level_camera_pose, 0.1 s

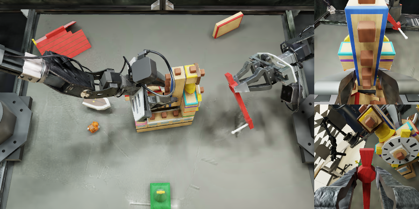R 185 647 316, -86 20 -47, -20 72 67, 26. L 38 700 325, 89 44 13, 15 0 -99, 31. Camera 839, 0 92 38, 100 0 0
R546662329414520453480572567026 L509675331589544513515500401031

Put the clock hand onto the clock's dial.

R545663330410511457484583553000 L509675331589544513514500401000
